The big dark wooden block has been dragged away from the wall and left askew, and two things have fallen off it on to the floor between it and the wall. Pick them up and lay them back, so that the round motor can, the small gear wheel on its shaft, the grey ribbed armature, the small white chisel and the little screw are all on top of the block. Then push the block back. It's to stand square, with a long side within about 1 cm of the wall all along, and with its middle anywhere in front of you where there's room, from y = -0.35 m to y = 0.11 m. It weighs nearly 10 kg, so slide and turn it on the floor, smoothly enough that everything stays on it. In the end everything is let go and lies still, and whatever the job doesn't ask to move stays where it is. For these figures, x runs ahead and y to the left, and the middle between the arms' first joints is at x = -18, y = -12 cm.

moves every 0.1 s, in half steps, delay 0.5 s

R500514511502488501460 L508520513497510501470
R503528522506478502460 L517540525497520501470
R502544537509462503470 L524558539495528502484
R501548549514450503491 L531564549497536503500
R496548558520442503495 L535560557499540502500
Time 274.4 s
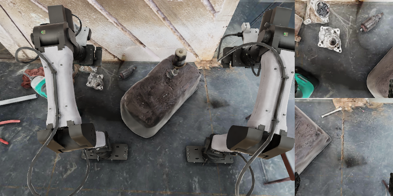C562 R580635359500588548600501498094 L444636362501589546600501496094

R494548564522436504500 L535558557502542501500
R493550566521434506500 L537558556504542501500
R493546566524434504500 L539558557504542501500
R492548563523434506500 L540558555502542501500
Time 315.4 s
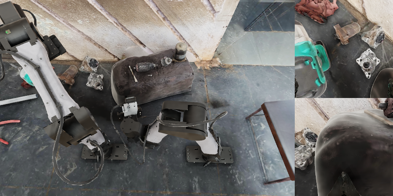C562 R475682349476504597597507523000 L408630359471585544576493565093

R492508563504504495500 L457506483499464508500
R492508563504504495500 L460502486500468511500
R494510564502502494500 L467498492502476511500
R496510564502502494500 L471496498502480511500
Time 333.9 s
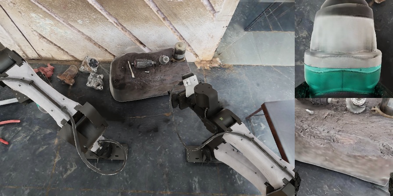C562 R532668352461546580590500544094 L401648333481595525579500562058

L496496505503504503500
L496494505503504503500
L498480499504508508500
L499466496507510511500
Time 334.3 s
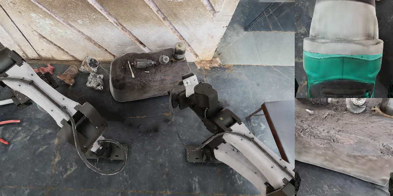C562 R532668352461546580590500544094 L402649332482596524577499564093

L501444492511510517500
L505430487517508519500
L512416485522506521500
L518408485525506524500
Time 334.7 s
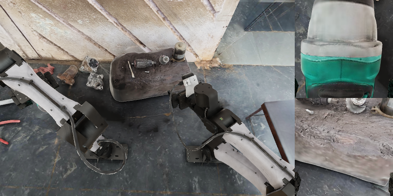C562 R532668352461546580590500544094 L402649332483596524577498563093

L533412503526512528500
L542422519525518532500
L553440540525522532500
L555448560528522535500
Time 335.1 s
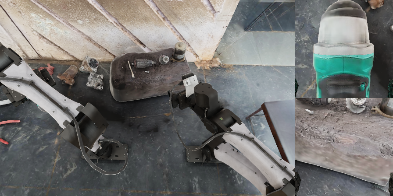C562 R532668352461546580590500544094 L401642332478593530580499561093

L532464552523514530500
L523480553524504523500
L515486559524500521500
L515490559523500519500
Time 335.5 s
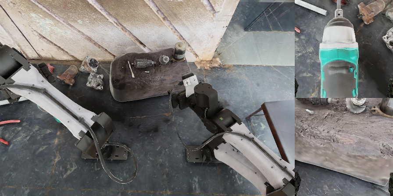C562 R532668352461546580590500544094 L408629334468584544584503554093

L520488556527496518500
L522488557530494517500
L523488555529494515500
L525490554530492511482
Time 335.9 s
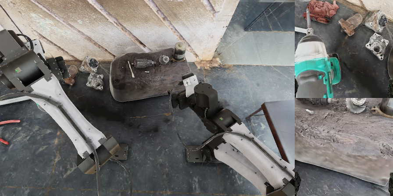C562 R532668352461546580590500544094 L417627341468577555590506543093

L527492554533490508482
L532498552532492505490
L536498549533490503480
L538498548533488501480
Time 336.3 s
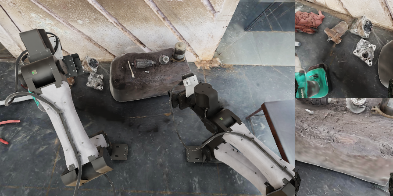C562 R532668352461546580590500544094 L426630350471573562593507535093

L545500546534490500490
L547502540535488498481
L547504536536488496481
L550504533536488496489
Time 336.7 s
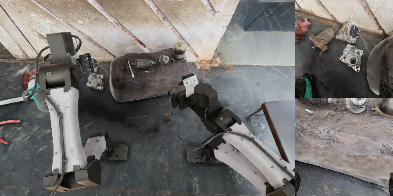C562 R532668352461546580590500544094 L435634357474568568595506530071

L550508526534486493480
L551508523535486491481
L548510519535486491490
L547512512536486489481
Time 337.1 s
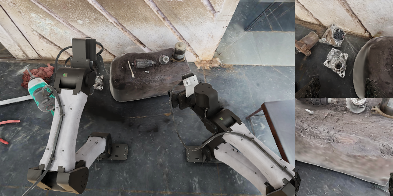C562 R532668352461546580590500544094 L447640362479564573597504525043

L548514509534486489481
L549514507534486489494
L546518502534486489500
L544526497534484489500
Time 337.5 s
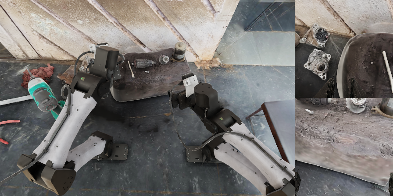C562 R532668352461546580590500544094 L460647364483560578598501521019

L543532494531484490500
L536536489532484493500
L528538487534482493500
L523540483534482493500
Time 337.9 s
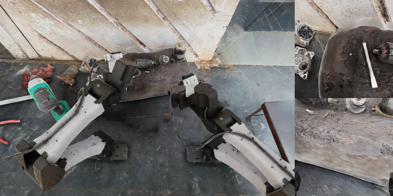C562 R532668352461546580590500544094 L472655363487554583598497517000

L511544483536480494500
L498546482537476496500
L488536487536476496500
L477526494535474498500
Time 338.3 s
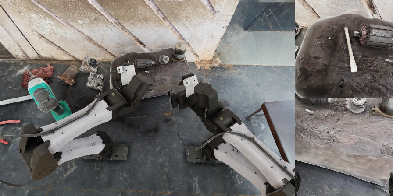C562 R532668352461546580590500544094 L482666359489548587599496515000

L467514499535474498500
L464512500532474501500
L468502499527478501500
L471496503523480500500
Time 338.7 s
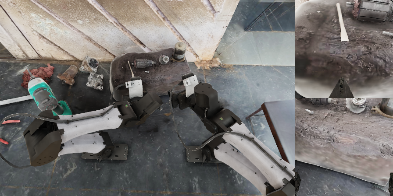C562 R532668352461546580590500544094 L485676355486542590599499516000

L470496502521482501500
L465500502520482503500
L464502500518484504500
L468496501518486504500
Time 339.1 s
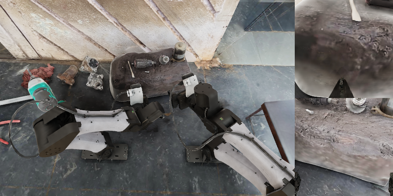C562 R532668352461546580590500544094 L483684354477534591597501524000

L467494503518484504500
L464494504517482506500
L463496504514482507500
L465492502515484505500
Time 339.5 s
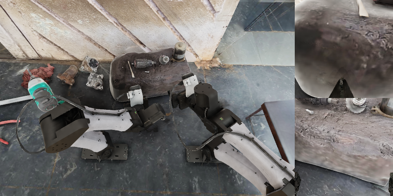C562 R532668352461546580590500544094 L482686355474531591596500527000

L470488500516486504500
L473486499516488504500
L475486499513490505500
L475486499513490505500
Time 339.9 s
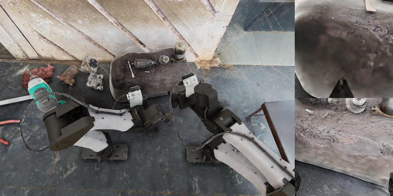C562 R532668352461546580590500544094 L480687355471529591595501530000

L475486499513490505500
L479488499511492504500
L485488501509494503500
L491490501506496500500
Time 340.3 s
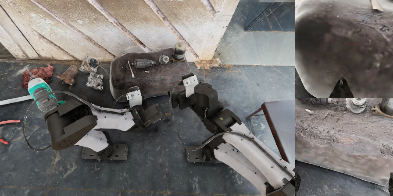C562 R532668352461546580590500544094 L480687355469529591595501532000

L496494501
hold
hold
hold
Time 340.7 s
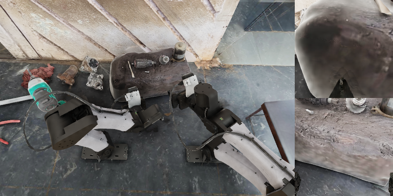C562 R532668352461546580590500544094 L477686355466525591594501535000

hold
L504498506
L507498511498502499500
L503498516
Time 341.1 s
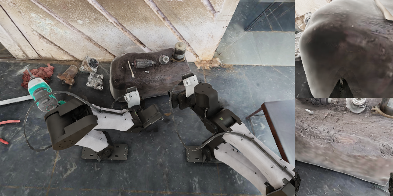C562 R532668352461546580590500544094 L476686355465523591593501536000

L498498516499502502500
L496498516501500498500
L496494518502496494500
L497492520503494492500
L496488524504492489500
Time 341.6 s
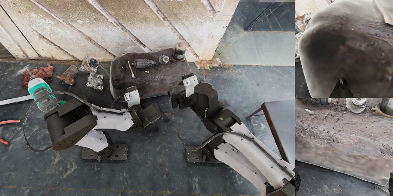C562 R532668352461546580590500544094 L476685356464522591593499537000

L496484528505492487500
L497480533505494485500
L498480535507496486500
L499478538508498484500
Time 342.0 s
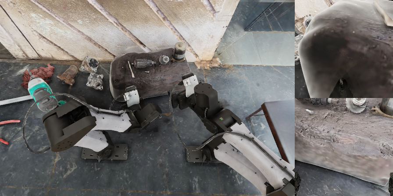C562 R532668352461546580590500544094 L476685357465521591593500536000

L502478537508500484500
L500500500500500500500
L500500500500500500500
L506502489
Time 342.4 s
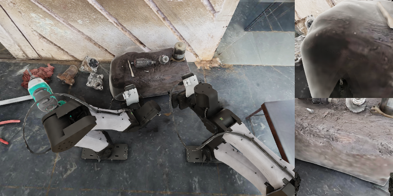C562 R532668352461546580590500544094 L474684358463521590593500538000

L507500492
L511500493
L513496498
L515494501
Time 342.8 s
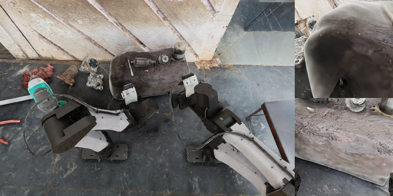C562 R532668352461546580590500544094 L473685359462521590592499539000

L514494503
L516494504
L514496503
L508500501
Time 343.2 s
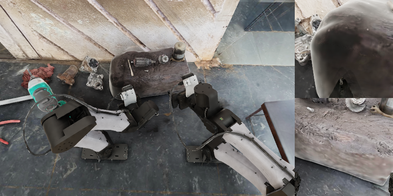C562 R532668352461546580590500544094 L472685357461521590592499540000

L503504499
L500504500
hold
hold
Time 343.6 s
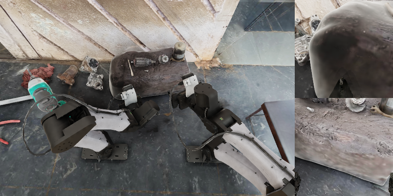C562 R532668352461546580590500544094 L473685358461521590592498540000

hold
R493494513511504506460
R489488524523508513460
R484500533529512515460
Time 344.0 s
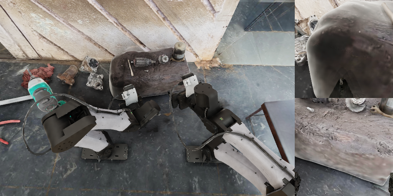C562 R532668352461546580590500544094 L473685358462521590592499539000

R484502539533516516460
R483502543530518517460
R484502543528518516474
R484494543527518518491
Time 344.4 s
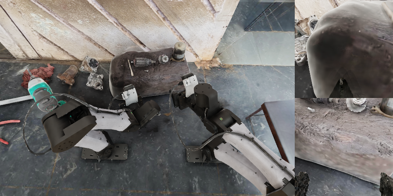C562 R531668352460545580589500545065 L473685358462521590592499539000

R483490541527518518500
R484486539527520520500
R485484535527520520500
R490484533524522521500
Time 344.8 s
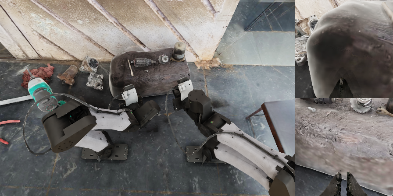C562 R527675355461537584590498543004 L473685358462521590592499539000

R492480533525522524500
R496484530524522521500
R499490527520520520500
R501490520517518517500
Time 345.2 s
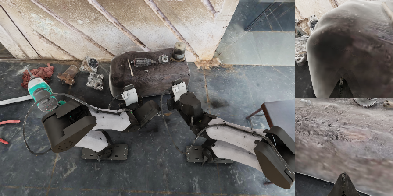C562 R524682359464533587592496539000 L473685358462521590592499539000

R503492516514514515500
R503492514510510512500 L503502503
R503494516507508509500 L506502508498504499500
R506488519506508508500 L504504512
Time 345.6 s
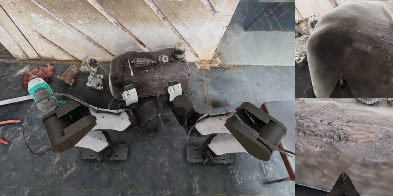C562 R520686363469526592594496533000 L473685358462521590592499539000

R506484524506508508500 L500504513
R507474528509510510500 L490506509496500499500
R507466532510512512500 L488504510
R507462532512512513500 L489500513498498495500
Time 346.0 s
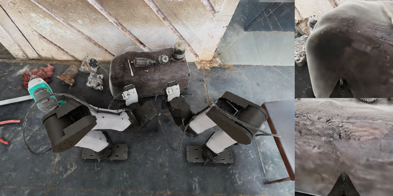C562 R520687364471523593595498530000 L474685358462521590592499539000

R507460532512514513500 L490496516499496491500
R510462531512516513500 L488492521501496485500
R511466529512518513500 L489488526502498484500
R510468531512520513500 L487486529504498482500
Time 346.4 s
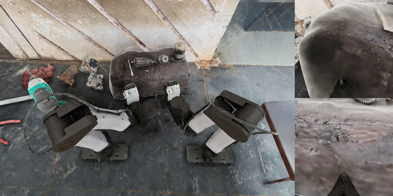C562 R520687365472521594596498529000 L475684359464520591593500537000

R508470531512522513500 L489484530507498481500
R509472529510522512500 L491484531509500482500
R509472529510522512500 L492484529509500482500
R509474529509522510500 L492484529509502482500
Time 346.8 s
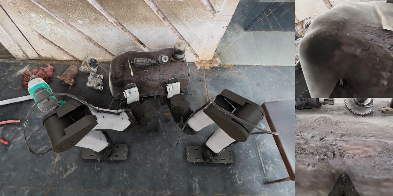C562 R520684368473518595596500527000 L475684360464521591593502537000

R509476529509522510500 L492484529508502484500
R509478529509522510500 L494484530508502484500
R510480527509522510500 L494484530508502484500
R510482527507522509500 L496484530508504484500
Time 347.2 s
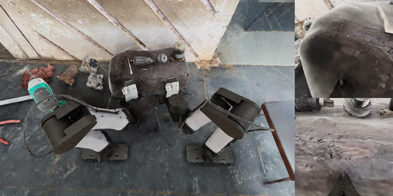C562 R519683369475517595597501525000 L473683362464522591593501537000

R510482527507522509500 L496486530510504484500
R510484527507522509500 L494486530510504484500
R510486527507522509500 L496486528510504484500
R510488527506522508500 L496486528507504486500
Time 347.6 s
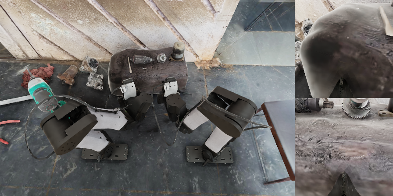C562 R518683370478516596598501522000 L472683364464522591593500537000

R510490527506522508500 L496486528507504486500
R510490527506522508500 L496486530509504486500
R510492527506522506500 L496486530509504486500
R510492527504522506500 L496486530509506486500
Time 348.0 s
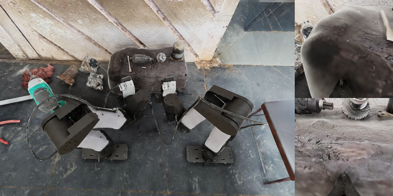C562 R516683370481514597598501519000 L471682367465521591593498536000

R510492525504522506500 L498488529508506488500
R510494525504520506500 L498488529508506488500
R512496526504520506500 L499488527508506488500
R512496526502520505500 L499490527506508489500
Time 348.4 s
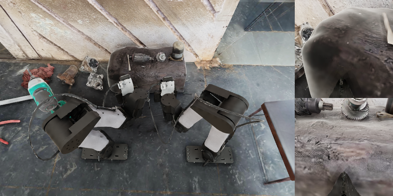C562 R515683371484513598599501516000 L470682369465521591593497536000

R513496524502520505500 L499490525506508489500
R513498524502518505500 L501488528506508489500
R510498525503518503500 L499486532508506488500
R510498527503516503500 L500484534508506488500
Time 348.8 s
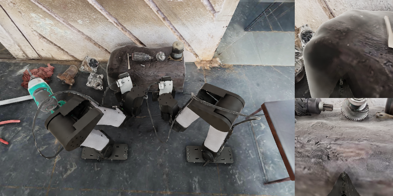C562 R514683372487513598599502513000 L469681371465519592593496537000

R508498526502516505500 L499482538509506486500
R508498526502514505500 L499482538509506486500
R508498526502512505500 L498480540509506486500
R508498526502510505500 L500480540509506486500
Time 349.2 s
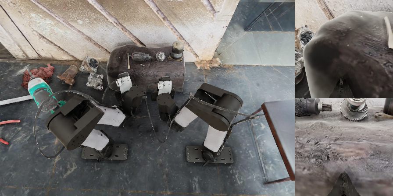C562 R514683372490512599599502510000 L468681372465519592593496536000

R508498526502510505500 L500480540509506486500
R501502520501508503500 L496492530504504489500
R499506515499504502500 L491500524501504492500
R496510511497502501500 L489508519498502495500
